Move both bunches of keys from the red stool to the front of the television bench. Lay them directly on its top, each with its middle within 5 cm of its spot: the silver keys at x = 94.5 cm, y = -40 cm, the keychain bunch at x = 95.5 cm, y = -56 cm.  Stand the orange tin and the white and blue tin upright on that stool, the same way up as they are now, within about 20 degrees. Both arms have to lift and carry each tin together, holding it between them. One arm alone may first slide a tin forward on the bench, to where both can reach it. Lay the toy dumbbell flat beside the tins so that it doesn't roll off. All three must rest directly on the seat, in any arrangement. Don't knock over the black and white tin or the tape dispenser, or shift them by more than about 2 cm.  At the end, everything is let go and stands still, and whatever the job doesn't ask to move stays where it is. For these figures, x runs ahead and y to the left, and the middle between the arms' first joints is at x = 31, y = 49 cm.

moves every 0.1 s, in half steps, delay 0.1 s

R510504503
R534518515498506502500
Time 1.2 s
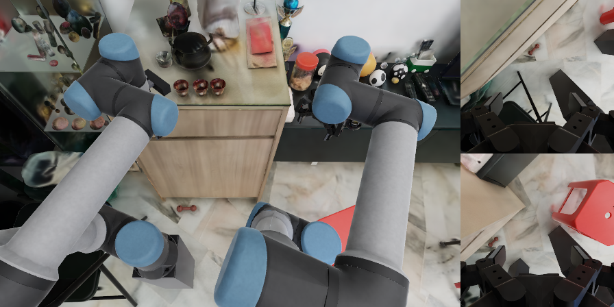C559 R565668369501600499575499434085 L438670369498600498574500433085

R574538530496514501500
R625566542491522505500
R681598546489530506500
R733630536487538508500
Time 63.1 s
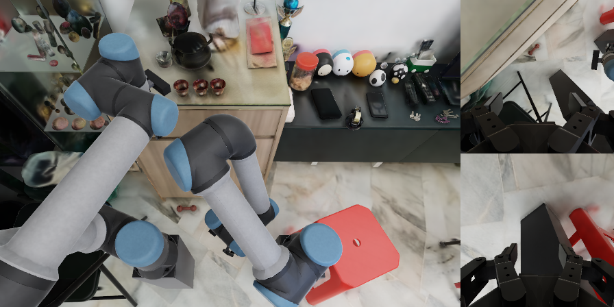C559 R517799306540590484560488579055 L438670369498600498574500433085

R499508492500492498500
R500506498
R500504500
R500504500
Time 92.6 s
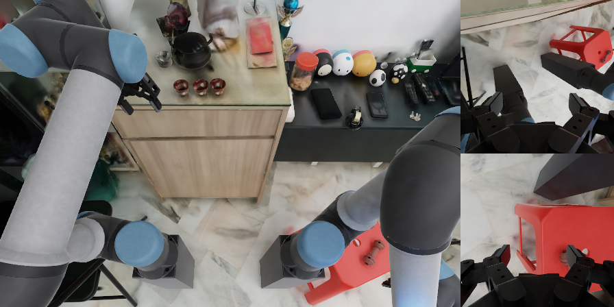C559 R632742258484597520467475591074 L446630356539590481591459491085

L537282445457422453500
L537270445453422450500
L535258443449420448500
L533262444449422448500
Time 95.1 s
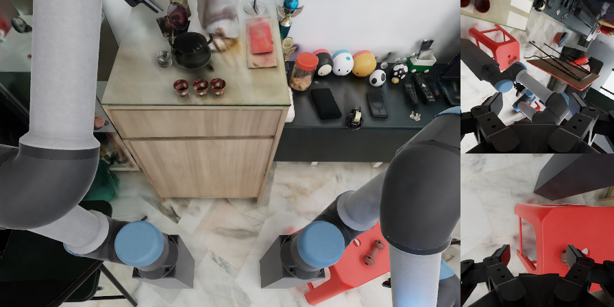C559 R632742257484597520467475591074 L480571386577561481564427525085

L683526637531540495500
L746544647538548492500
L694538607529536494500
L764560611536546491500
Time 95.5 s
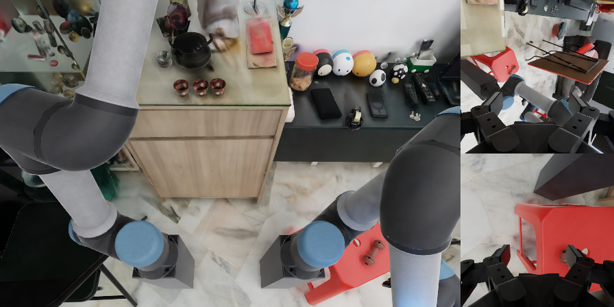C559 R632742257484597520467475591074 L505575404574562476565424502085

L708550579528536492500
L777574577534546489500
L717560552528534490500
L779584541532542487500
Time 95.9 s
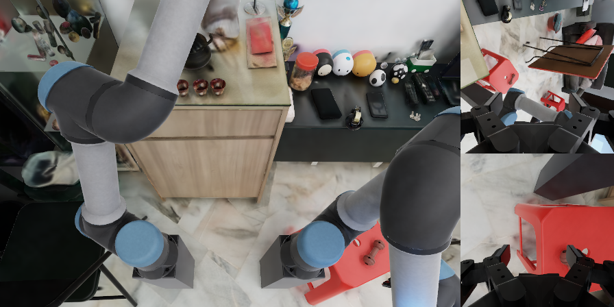C559 R632742257484597520467475591074 L529580414573563472561422484085

L715568523526532490500
L768590507530540486500
L707570497522532489500
L746590479526536486500
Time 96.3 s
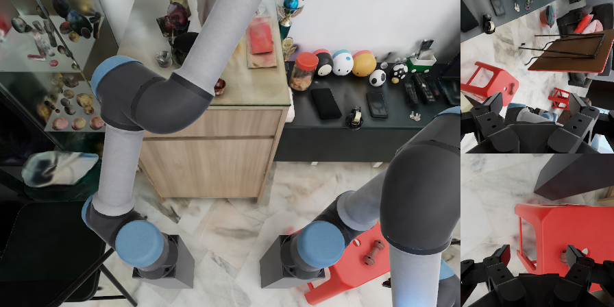C559 R632742257484597520467475591074 L562590418571563468552423465085

L687570478520528489500
L715586460523532485500
L719592447523532485500
L712592439521532485500
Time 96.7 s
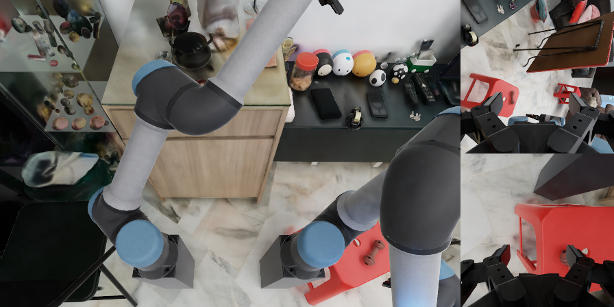C559 R632742257484597520467475591074 L583598415570562465544423453085

L675578444518526489500
L620556458511518492500
L573536473507510495500
L539520484505506497500
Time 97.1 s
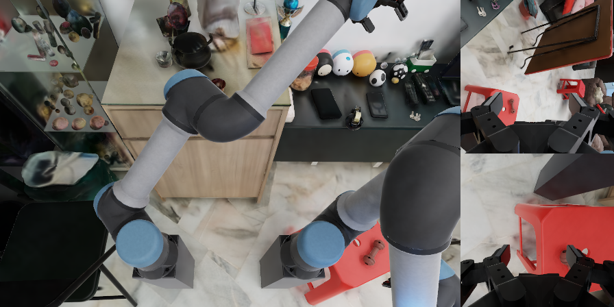C559 R632742257484597520467475591074 L606607409569561461534425443085

L522512491
L513510496
L509508497
L506506499
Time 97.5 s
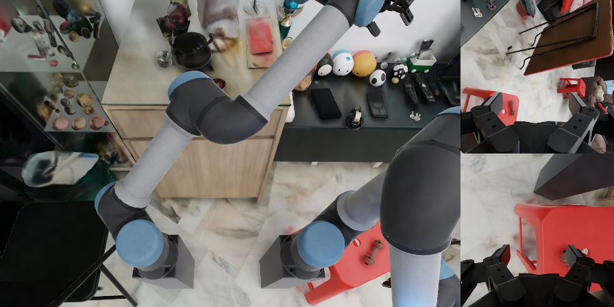C559 R632742257484597520467475591074 L608608408569561461533425442085

L502504498
hold
hold
hold
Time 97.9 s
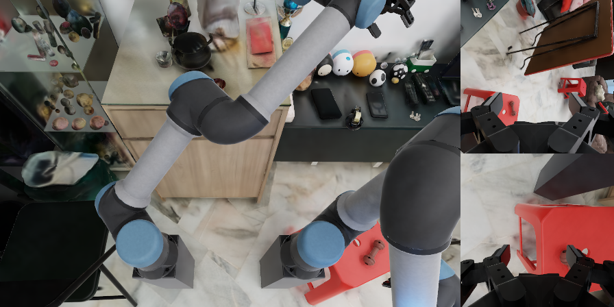C559 R632742257484597520467475591074 L609609408569561461533426442085

L498494500
L496492499
L498492500
L498494500
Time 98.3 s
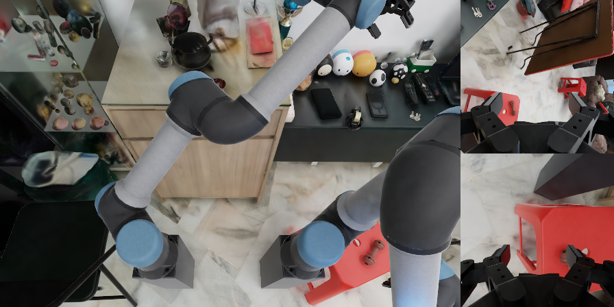C559 R632742257484597520467475591074 L609609408569561461533426442085

L498496500
hold
L500504502
L502504502
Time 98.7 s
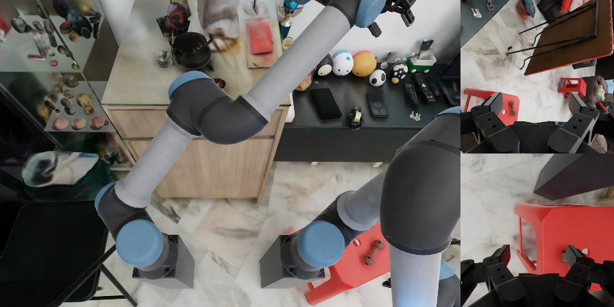C559 R632742257484597520467475591074 L608608408569561461532426442085

L513492492503502496500
L549456459515508482500
L593404411528518462500
L633348348544526438500
L614366364539524445500
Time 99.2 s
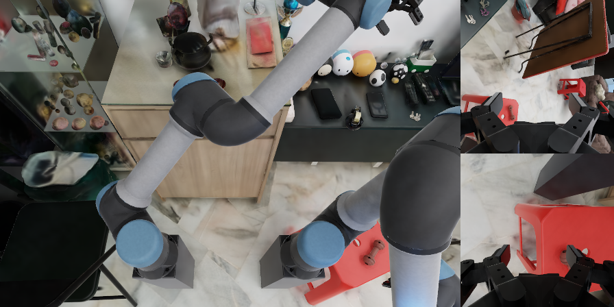C559 R632742257484597520467475591074 L615601402573557463523428435085

L619330318545530430500
L583372357534522449500
L581344318538526435500
L567330290540530427500
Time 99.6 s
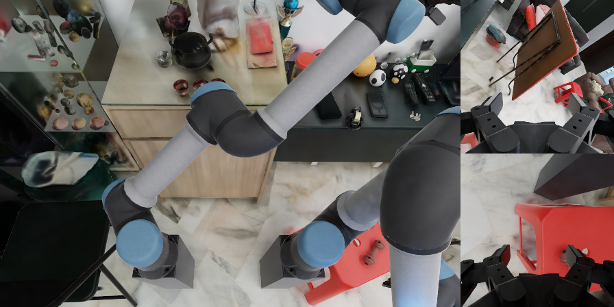C559 R632742257484597520467475591074 L627585385581545463500436423085

L549364325531524440500
L533366323530524440500
L518396357522520451500
L510428396515514466500
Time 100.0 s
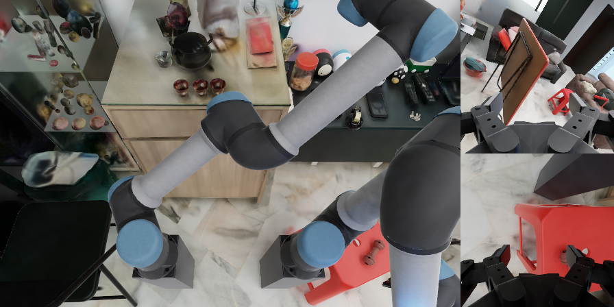C559 R632742257484597520467475591074 L634565361587526459474452416085

L506456434510508477500
L504478462506504489500
L503492480503502494500
L503498490
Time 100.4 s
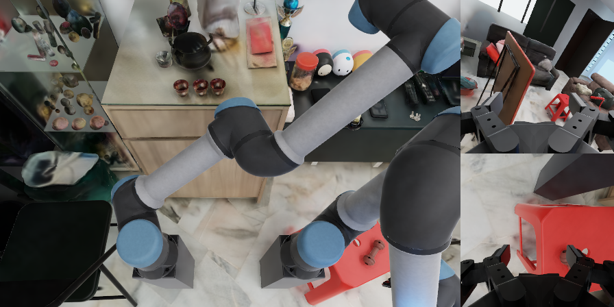C559 R632742257484597520467475591074 L634559353588520457467458415085

L503500494
L504502499
hold
hold
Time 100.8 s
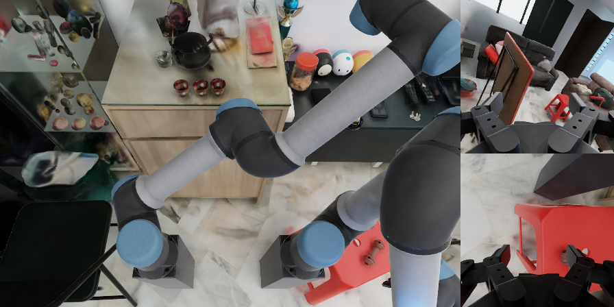C559 R632742257484597520467475591074 L635559352588519456467459415085

hold
L509510507502498500500
L530538527504492499500
L564580558509484495500
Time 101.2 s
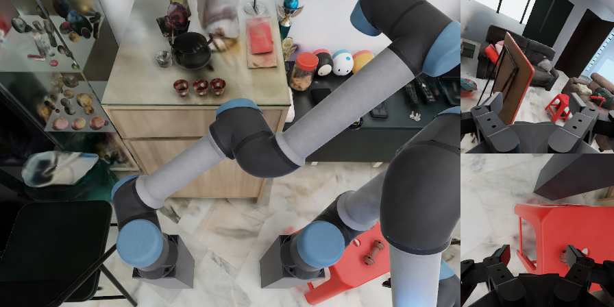C559 R632742257484597520467475591074 L635560353588519457467459415085

L602638597515472492500
L633696634522462489500
L612668614520466491500
L620710638524460490500
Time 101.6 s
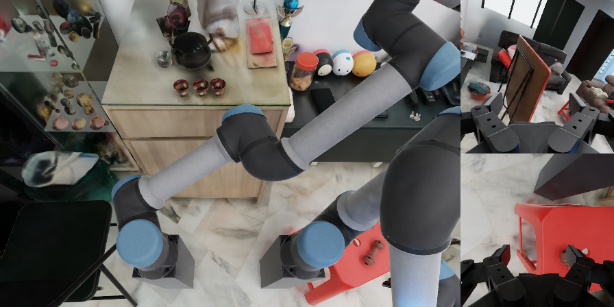C559 R632742257484597520467475591074 L646574362592519466475465410085

L585658604518470491500
L595710632522460489500
L567664601516468490500
L573722633522456489500
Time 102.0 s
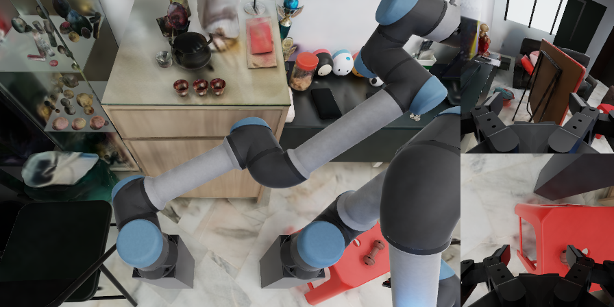C559 R632742257484597520467475591074 L661600379597517484489475404085

L551674603518466491500
L546734633522454489500
L529684602517464493500
L517742628522452489500
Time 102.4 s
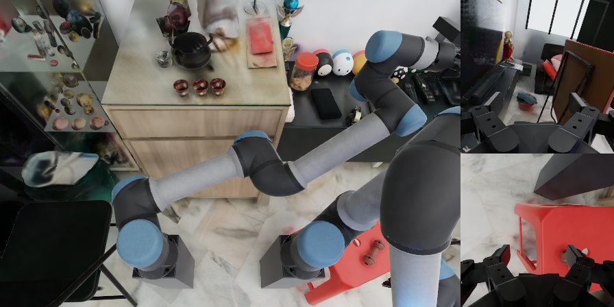C559 R632742257484597520467475591074 L667621391599514499502482402085

L505686598515462492500
L484740619520452489500
L480686590515462492500
L453734606518452491500
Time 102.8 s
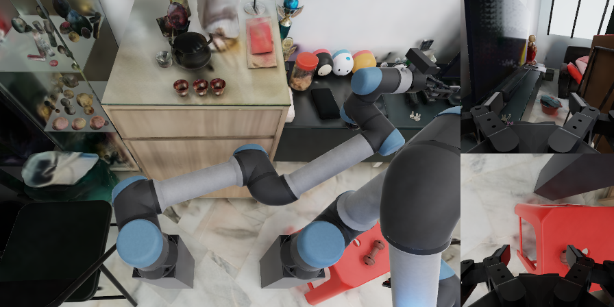C559 R632742257484597520467475591074 L669650406597509520521490403085

L457680580513462492500
L425722590516454490500
L393748593518448489500
L406702574515456492500
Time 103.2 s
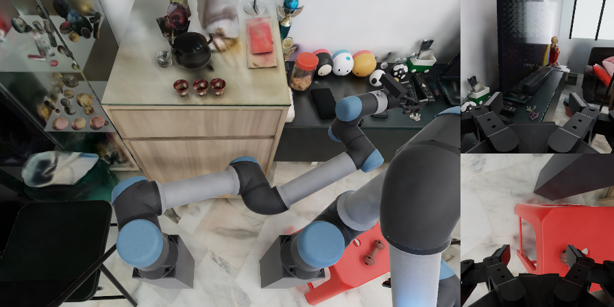C559 R632742257484597520467475591074 L663676416592504538538495408085

L380714573515452492500
L363708564513452492500
L387660547509464493500
L380652540509464493500
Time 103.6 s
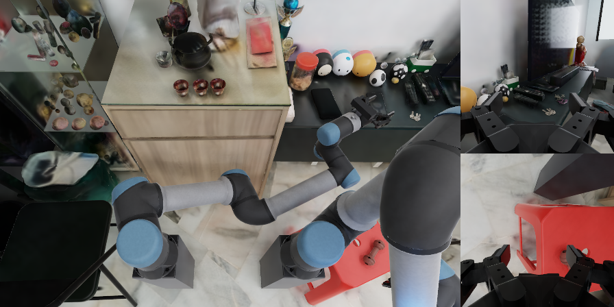C559 R632742257484597520467475591074 L649702424583498555555499417085

L390630532507470495500
L407604524505474495500
L432572518505482497500
L456542511502488498500
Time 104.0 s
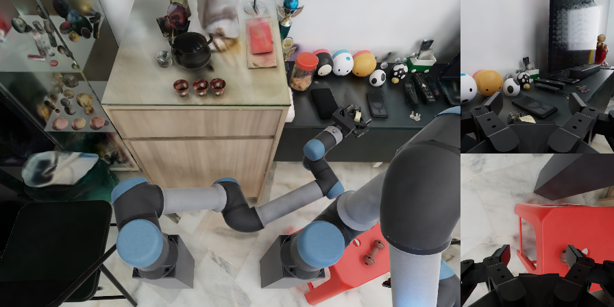C559 R632742257484597520467475591074 L637717428576495565565500424085

L475520506502494498500
L485508504
L491502503
L493500503
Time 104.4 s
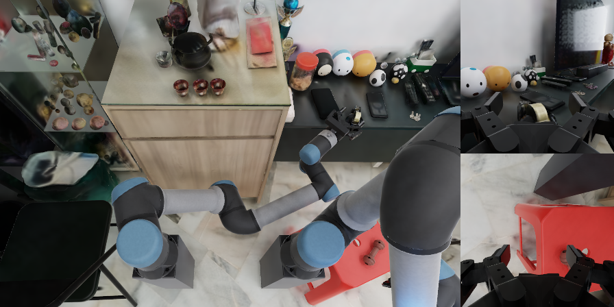C559 R632742257484597520467475591074 L635719428575494566567501425085

L495500503
L498498502
L498498502
hold
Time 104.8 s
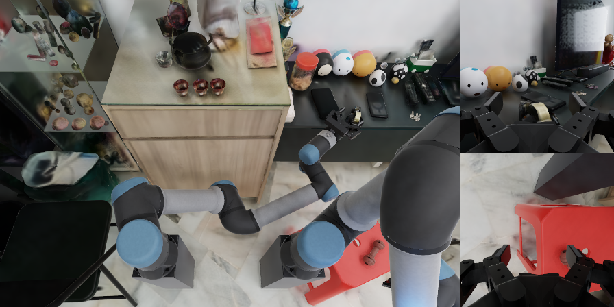C559 R632742257484597520467475591074 L634719429574493567567501426085

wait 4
R506498503500496500500
R524496512501484496500
R552492528503464490500
R585488552506442485500
R619484581512418477500
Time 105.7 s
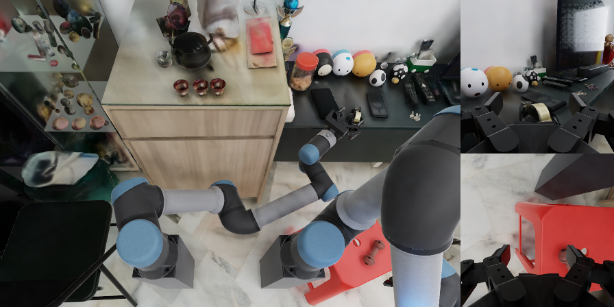C559 R636741259484597520459476588074 L634719429574493567567501426085

R648480616514394472500
R668476655517374466500
R680474700520356463500
R638480667517386470500
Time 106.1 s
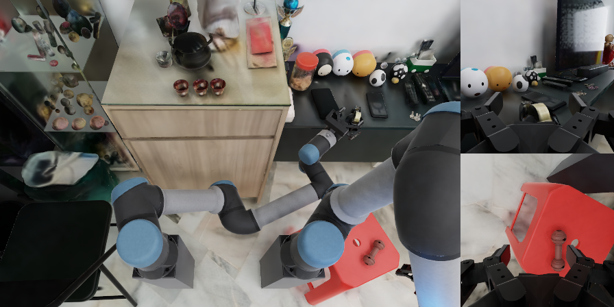C559 R651739271487597519427478564074 L634719429574493567567501426085

R635478703519378469500
R623474741521368469500
R595480701518394474500
R586476742520382473500
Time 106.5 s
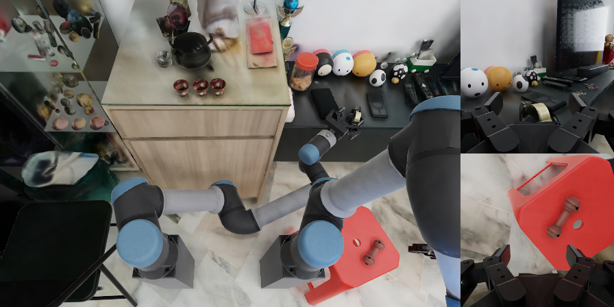C559 R668737295490597521402486517074 L634719429574493567567501426085

R569474778525372469500
R548480728520398477500
R531478762522386475500
R507476782524382473500
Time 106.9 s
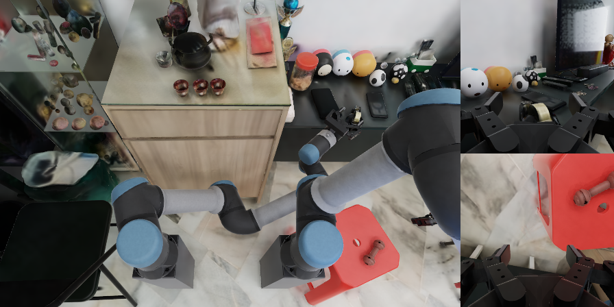C559 R678734327490596525407500463074 L634719429574493567567501426085

R498482726519406479500
R479480742521402479500
R463480739521404479500
R452480735523408481500
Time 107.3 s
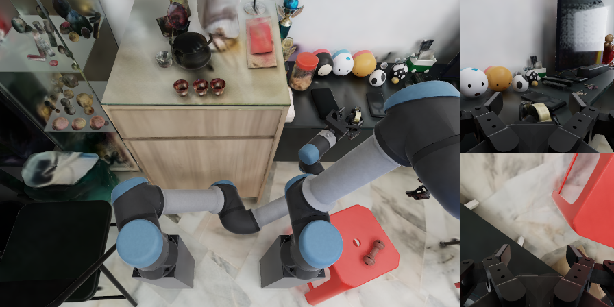C559 R678731353488595528428511432074 L634719429574493567567501426085

R447482712521416483500
R452486665516436486500
R465492610511458492500
R478496565507476495500
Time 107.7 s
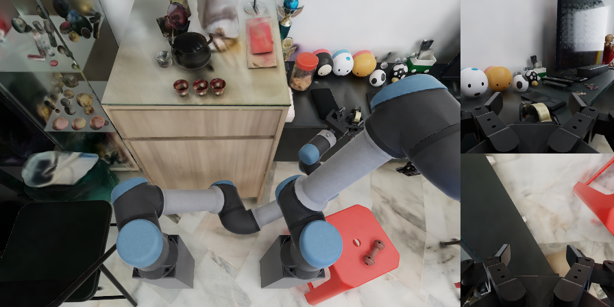C559 R673729379485594531457522413074 L634719429574493567567501426085

R489498535504486499500
R495500517502494498500
R498500510
R499500506
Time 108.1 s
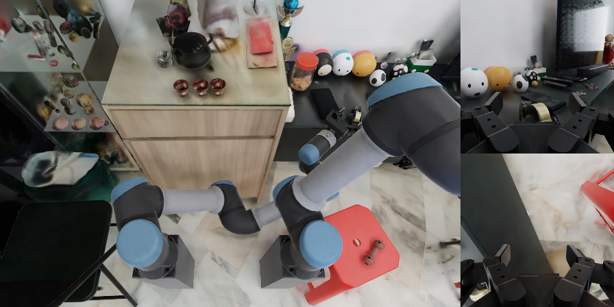C559 R671729384484593532464525410074 L634719429574493567567501426085

hold
hold
hold
R507498507500496498500
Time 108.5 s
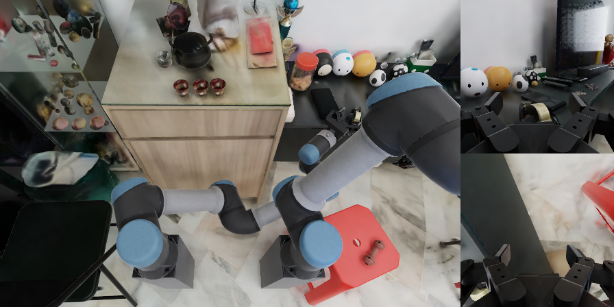C559 R670729385484593532464525410074 L634719429574493567567501426085

R517494531503486492500
R536488568506470485500
R553480617510452473500
R565472670514434462500
R569464723520416450500
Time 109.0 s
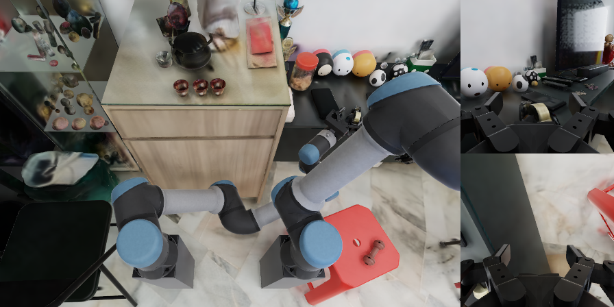C559 R675727395486593533479530407074 L634719429574493567567501426085

R561456772523400441500
R543464723517420452500
R526462755520410448500
R501458783523404443500
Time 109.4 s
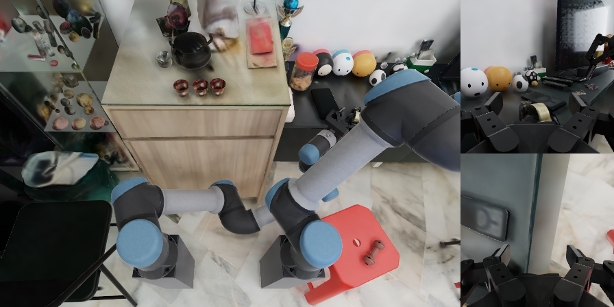C559 R682722424494592538522538410074 L634719429574493567567501426085

R493468730517422454500
R469462764520412446500
R437460788523404441500
R444468732519424452500
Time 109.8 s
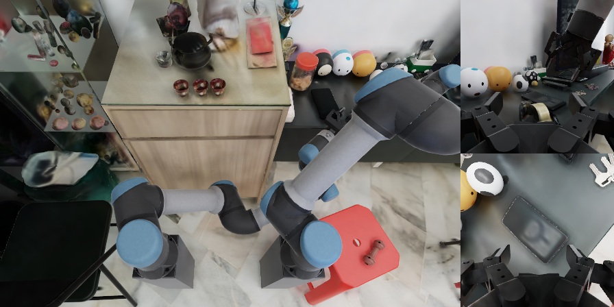C559 R682718452498590543556537426074 L634719429574493567567501426085

R414464754522416447500
R387464760525414443500
R404472704519432454500
R383470711521428453500
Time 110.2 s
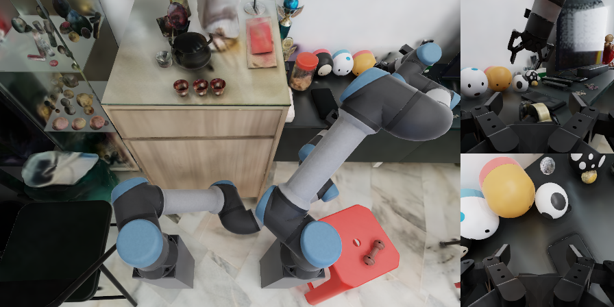C559 R670713487501585553588525459074 L634719429574493567567501426085

R370472701521430453500
R361472693521432453500
R367474670521440459500
R391480627515454468500
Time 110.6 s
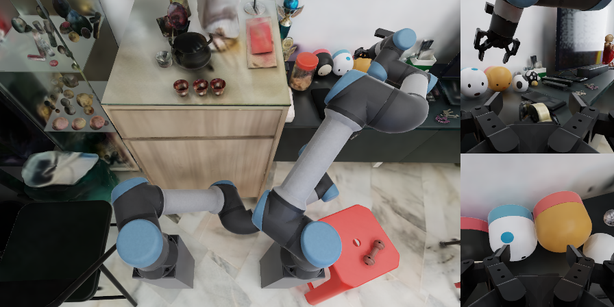C559 R655710511500580560599509487074 L634719429574493567567501426085

R427488582509470479500
R457494546506482487500
R478498523503492492500
R490500511
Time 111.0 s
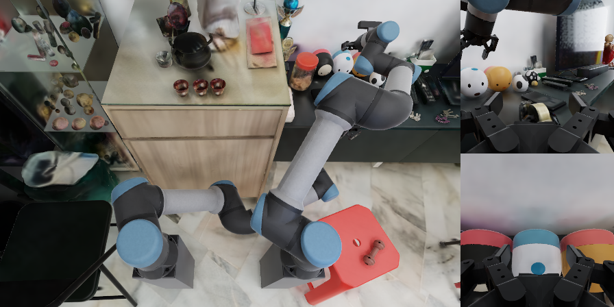C559 R646708520499577564600501499074 L634719429574493567567501426085

R497502504
hold
hold
hold
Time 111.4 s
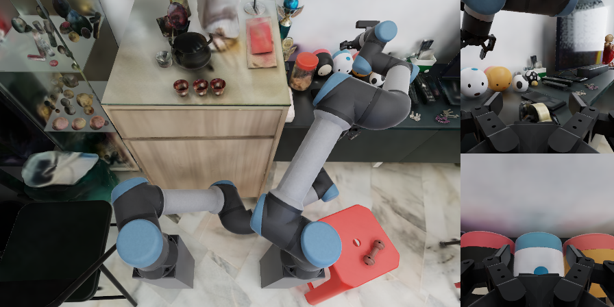C559 R645708521500577564600500500074 L634719429574493567567501426085

hold
R501508508
R501514518
R502520529
R501522535
R500524538
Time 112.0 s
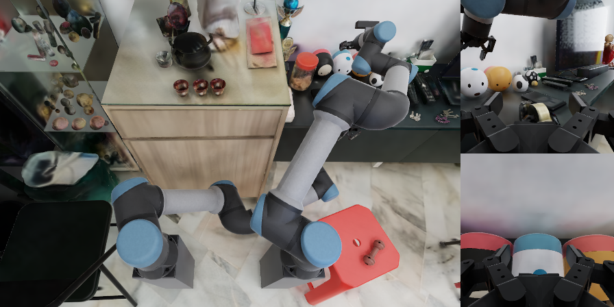C559 R646710523500577564600500500074 L634719429574493567567501426085

R500524540
R500524538
R499520532
R500520528
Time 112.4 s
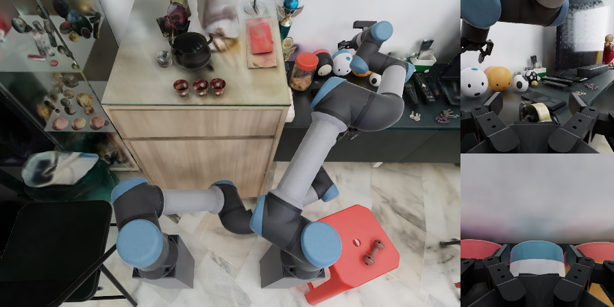C559 R646713528500577564600500500074 L634719429574493567567501426085

R500520526
R498520524
R499520522
R499518520
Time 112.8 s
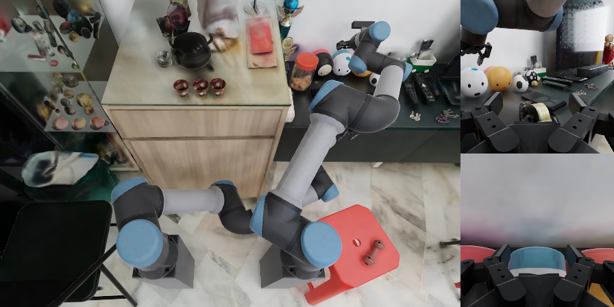C559 R646715531500577564600500500074 L634719429574493567567501426085

R499516520
R499514518
R500512516
R500512514
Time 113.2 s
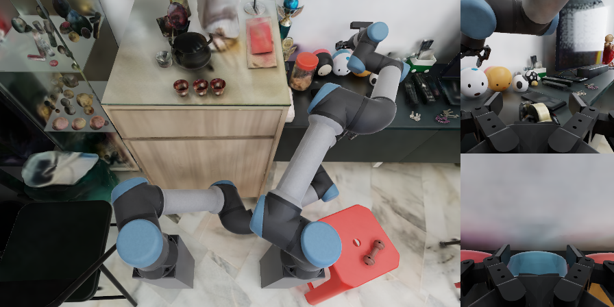C559 R646717533500577564600500500074 L634719429574493567567501426085

R500510512
R498510512
R499508508
R499508506
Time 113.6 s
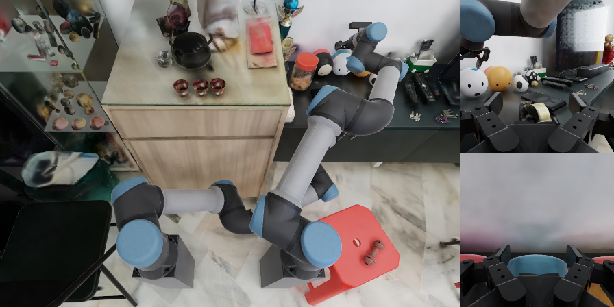C559 R646719535500577564600500500074 L634719429574493567567501426085

R499508504
R500508502
R500508502
R498508502
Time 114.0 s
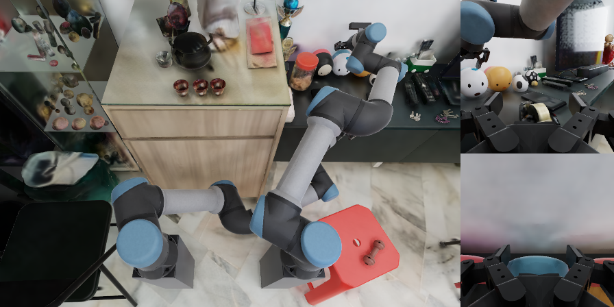C559 R646719535500577564600500500074 L634719429574493567567501426085

R498508502
R498508502
R500506502
R500506502
